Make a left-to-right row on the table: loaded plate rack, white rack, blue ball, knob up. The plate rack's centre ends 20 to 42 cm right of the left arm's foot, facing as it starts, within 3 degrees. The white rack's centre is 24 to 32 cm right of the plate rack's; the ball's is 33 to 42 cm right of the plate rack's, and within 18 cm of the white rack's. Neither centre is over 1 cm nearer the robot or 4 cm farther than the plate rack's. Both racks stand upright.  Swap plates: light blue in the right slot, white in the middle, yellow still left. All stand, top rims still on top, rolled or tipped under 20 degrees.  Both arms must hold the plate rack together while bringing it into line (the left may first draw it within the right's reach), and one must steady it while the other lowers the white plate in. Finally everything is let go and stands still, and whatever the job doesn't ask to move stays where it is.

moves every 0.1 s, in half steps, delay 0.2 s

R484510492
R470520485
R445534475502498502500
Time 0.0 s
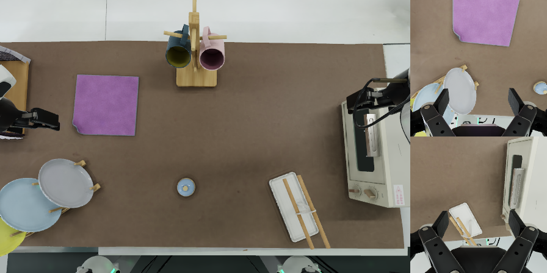C584 R598634281508599493600492496087e598588170 L401643272502600491600499508088e395585159

R427542466
R421540456
R417540448
R417540444504500504500
R417544444504500504500
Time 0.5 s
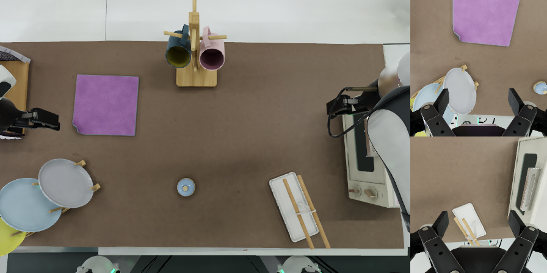C584 R589640278508599492600491499087e597587167 L401643272502600491600499508088e395585159

R439532455
R439532455
R435534456504502504500
R423540454504502506500
R439532461504502504500
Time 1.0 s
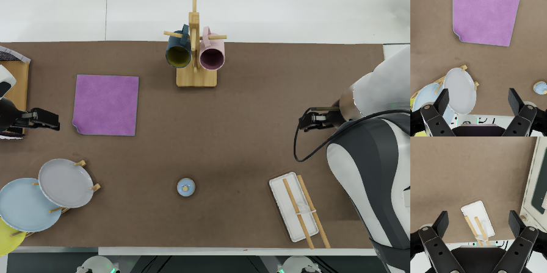C584 R577648272508599493600492500087e595585160 L401643272502600491600499508088e395585159

R439532457504502504500
R435534458504502504500
R425538454504502506500
R441528459504502504500
R439530457504502504500
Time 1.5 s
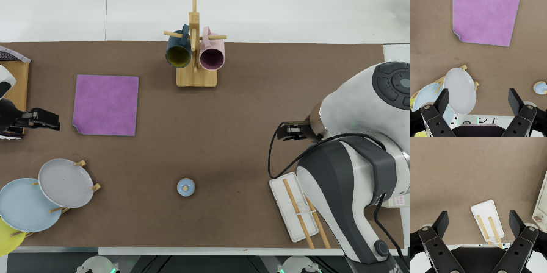C584 R565655267507600494600493502087e594584157 L401643272502600491600499508088e395585159

R435532458504502504500
R425538454504502504500
R441528461504504504500
R439530459504504504500
R437532459504502504500
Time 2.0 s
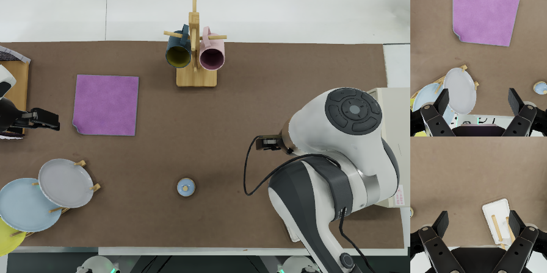C584 R554662261507600494600494503087e592584154 L401643272502600491600499508088e395585159

R427538454504502506500
R443528461504502504500
R441528459
R437530459504502504500
R427536456504502506500
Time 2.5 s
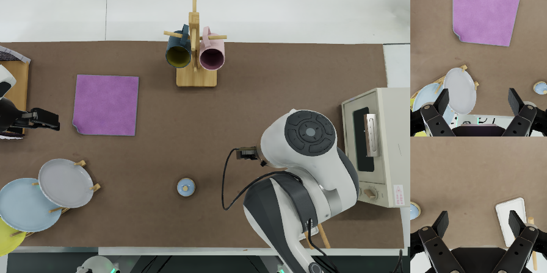C584 R542669256506600495600494504087e591584153 L401643272502600491600499508088e395585159

R443528463502502504500
R441530461
R435532464502504504500
R423540462502502506500
R437534469502502506500
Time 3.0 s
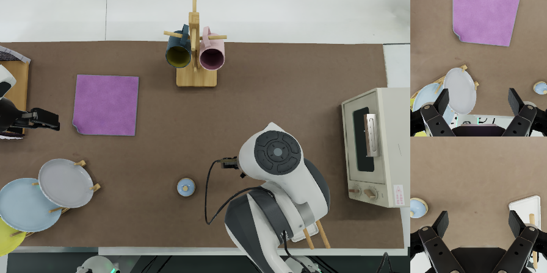C584 R532675250505600496600495506087e590584152 L401643272502600491600499508088e395585159

R433538468
R429542470
R419548466500502504500
R433538474
R433542472
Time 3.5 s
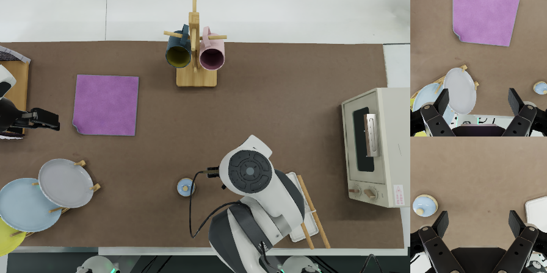C584 R521682244504600498600496506087e588584152 L401643272502600491600499508088e395585159

R431542474502502504500
R423548470
R439538475
R437540475
R435542476502500500500
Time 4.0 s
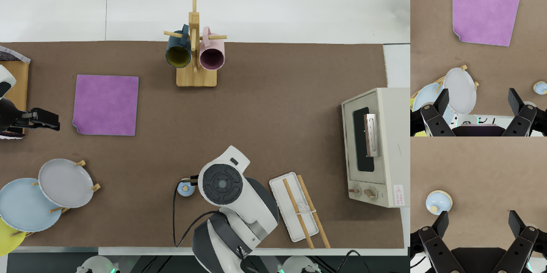C584 R509689238502600498600498507087e585585156 L401643272502600491600499508088e395585159

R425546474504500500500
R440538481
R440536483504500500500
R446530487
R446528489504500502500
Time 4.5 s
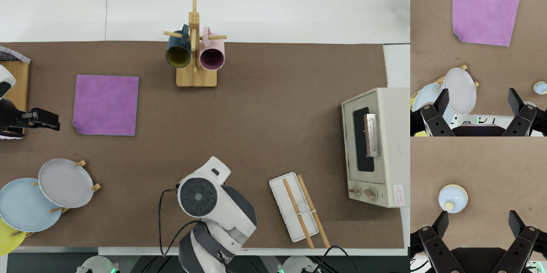C584 R499696232501600498600499508087e582587160 L401643272502600491600499508088e395585159

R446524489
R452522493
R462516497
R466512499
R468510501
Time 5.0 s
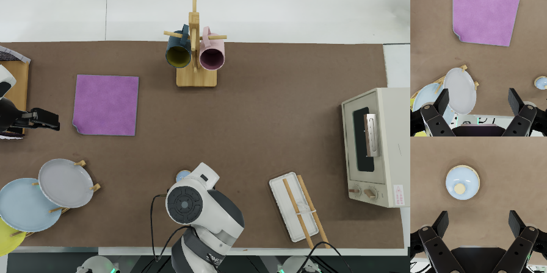C584 R492701229501600499600499509087e579588163 L401643272502600491600499508088e395585159

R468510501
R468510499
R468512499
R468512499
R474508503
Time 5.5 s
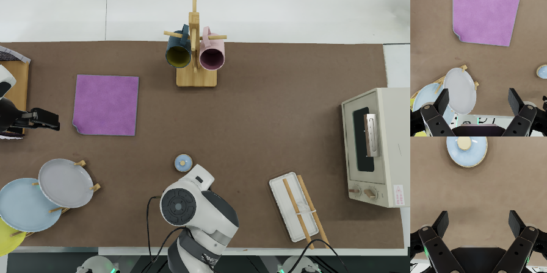C584 R489703227501600499600499509087e578589164 L401643272502600491600499508088e395585159

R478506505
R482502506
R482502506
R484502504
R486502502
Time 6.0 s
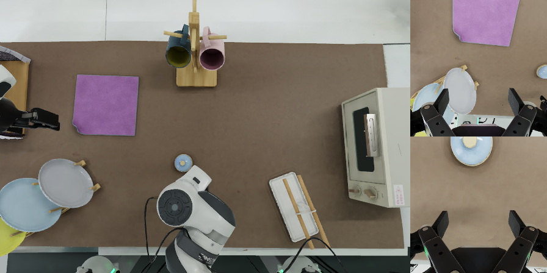C584 R487704227501600499600499509087e577590165 L401643272502600491600499508088e395585159

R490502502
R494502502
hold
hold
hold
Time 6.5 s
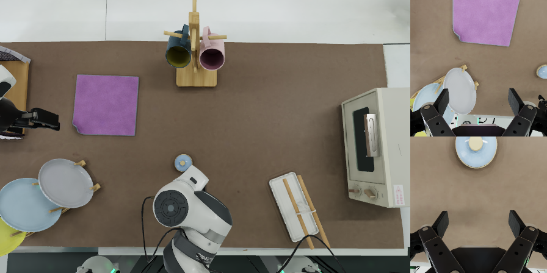C584 R485704228501600500600499508087e576590167 L401643272502600491600499508088e395585159

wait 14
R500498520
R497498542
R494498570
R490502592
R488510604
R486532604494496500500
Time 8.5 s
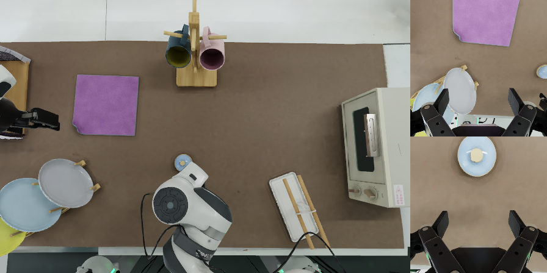C584 R485703232500600502600500508087e576591169 L401643272502600491600499508088e395585159

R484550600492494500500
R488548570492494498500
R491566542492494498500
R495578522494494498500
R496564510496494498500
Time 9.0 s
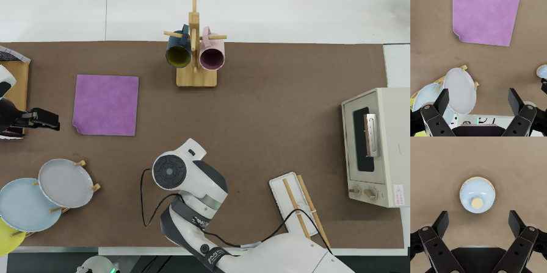C584 R483707248500600502600500506087e572598179 L401643272502600491600499508088e395585159

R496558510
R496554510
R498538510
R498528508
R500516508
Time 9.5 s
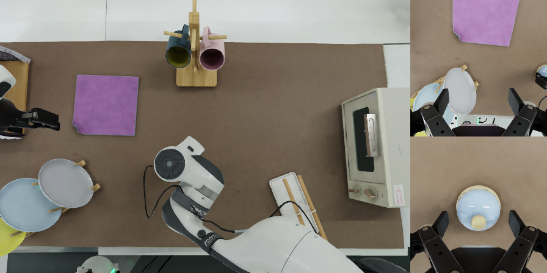C584 R483717249501600500600499508087e570602184 L401643272502600491600499508088e395585159

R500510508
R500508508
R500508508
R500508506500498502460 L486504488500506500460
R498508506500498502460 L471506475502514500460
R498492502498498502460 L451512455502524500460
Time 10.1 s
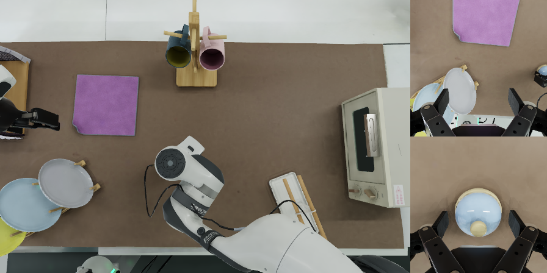C584 R483719249501600500600499508087e569603185 L401643272502600491600499508087e395585158

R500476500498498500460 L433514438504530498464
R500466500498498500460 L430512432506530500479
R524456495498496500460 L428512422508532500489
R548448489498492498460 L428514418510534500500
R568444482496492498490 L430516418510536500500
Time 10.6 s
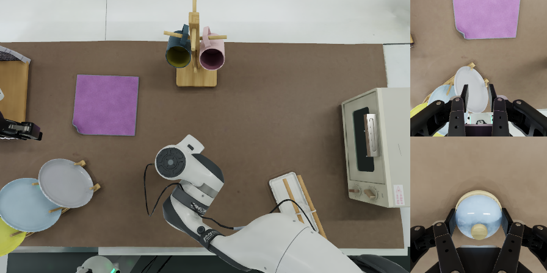C584 R482718251500600501600500509066e570603185 L392645267502599490600497493034e394584154

R591452474496490500490 L428518418510536502500
R607462465496488500490 L426518418510536502500
R615472459496488500490 L428520420508536502500
R615478455496488502490 L428520420508536502500
R613480455496488502490 L428520420508538502500
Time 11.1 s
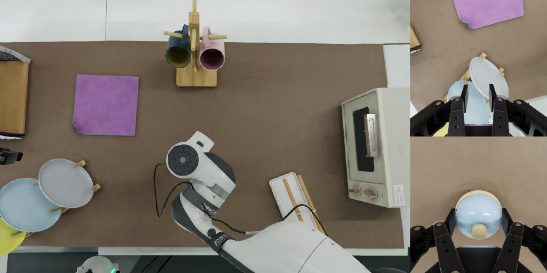C584 R492713252501600501599499516066e574598180 L379648255502600493596496471034e394582141

R611482455498488502490 L430518422510536502500
R611482457498486502490 L430518422510536502500
R609482457498486504490 L430518422510538502500
R609482457500488504490 L432518422510538502500
R609482459500488504490 L432518424510538502500
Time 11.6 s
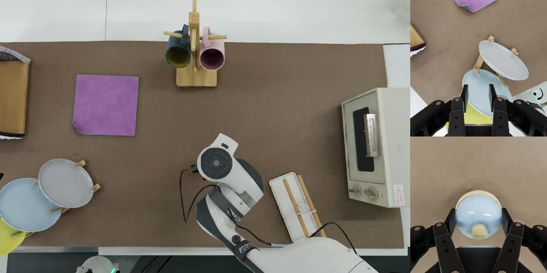C584 R511713249502600500597498525066e581591172 L366651243502600495587496451034e393583130

R611482459500488502490 L432518424510538500500
R609482461500488502490 L434518426510536500500
R611484463500488502490 L436518427510536500500
R611484463502488502490 L438518429510534502500
R607486463502490502490 L444516433510534502500
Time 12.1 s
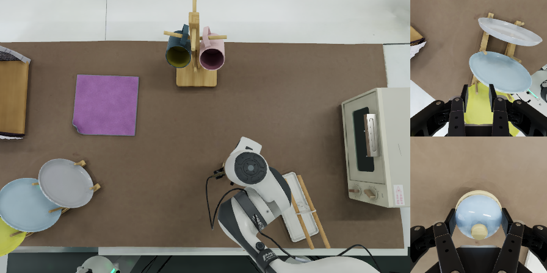C584 R529712246502600499594499534066e587586162 L352653231503600497573496432034e391585120

R579486466502494504490 L463512451508524502500
R563498468502496504490 L475510463508520502500
R549510471500496504490 L481508470508516504500
R545518473 L483508474506514504500
R541520475500498504490 L485508476506512504500
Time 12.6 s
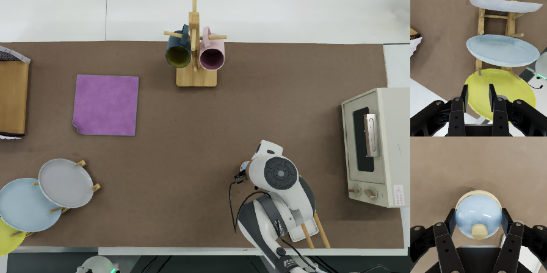C584 R544712243502600500591498541066e590584154 L343655222504600499562497421034e390586113

R536514479 L487506478506510502500
R526512481 L492504482506508502500
R518512484 L494502486506506504500
R512512484 L498502488506504504500
R510514486 L500502490506504504500
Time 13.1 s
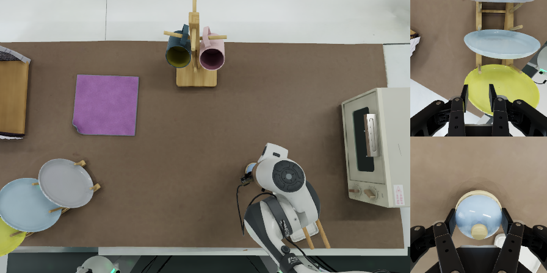C584 R549716242502600500590499543066e591584154 L341656220504600499558497418034e390587112

R510518488 L500502490506504504500
R508516488 L500502490506504504500
R508514490 L502500490
R508510492 L502500492
R506508492 L502500494
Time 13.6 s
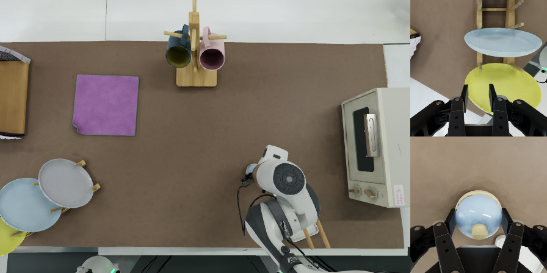C584 R550718241501600501590499543066e591584154 L340657219503600501557499418034e390588110

R508506492
R508504492
R506504494 L498500506
R502502494 L498500506
R498500494 L498500506
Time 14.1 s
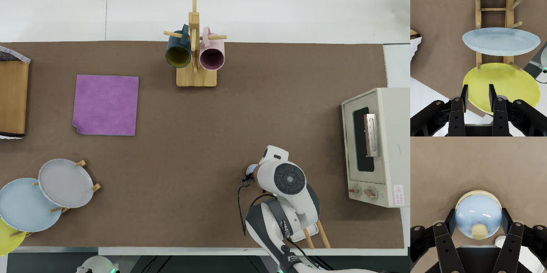C584 R550719241501600500591499542066e591584155 L341657218502600503556501417034e390589107

R496498496 L498500506
R496496496 L496500504
R498496498 L496500504
R500496500 L496500504
R502496500 L496500504
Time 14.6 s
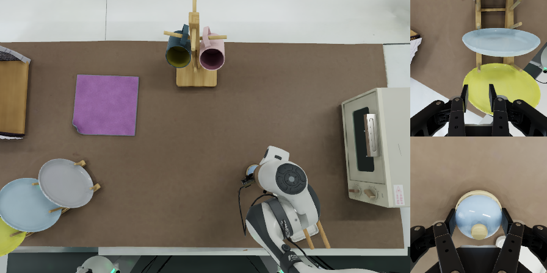C584 R550720240500600500591500542066e591584155 L341657218502600503556501417034e390589107

R502496500 L496500504
R502496500 L496498504
R502496500 L496498504
R502496500 L498496504
R502496500 L498496502
R502496500
hold
